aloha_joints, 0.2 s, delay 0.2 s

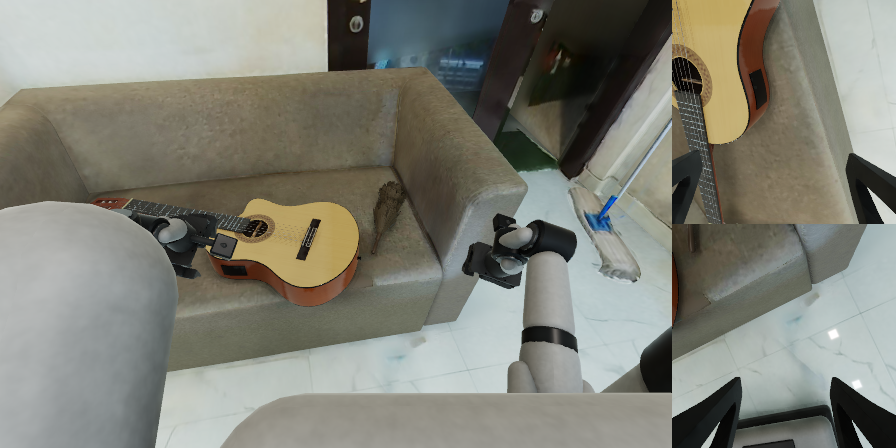R joints 6 0 17 -108 12 78 1, 519 -266 265, 44 6 -90, -27 -94 -20, 55. L joints -15 60 -24 -94 -33 -5 -51, 536 351 306, 33 -9 -94, -91 22 -34, 89. Torso joints 600. Base. Camera 65 60 880, 70 0 -71, 0 -100 0
[-0.264, 1.053, -0.426, -1.637, -0.576, -0.081, -0.882, 0.99, 0.111, -0.001, 0.301, -1.889, 0.213, 1.365, 0.009, 0.61, 0.600, 0.000, 0.000, 0.000]

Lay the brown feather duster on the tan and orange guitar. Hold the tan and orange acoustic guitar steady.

[-0.263, 1.053, -0.426, -1.637, -0.575, -0.081, -0.882, 0.99, 0.111, -0.001, 0.301, -1.888, 0.213, 1.365, 0.009, 0.62, 0.600, 0.016, 0.011, 0.000]
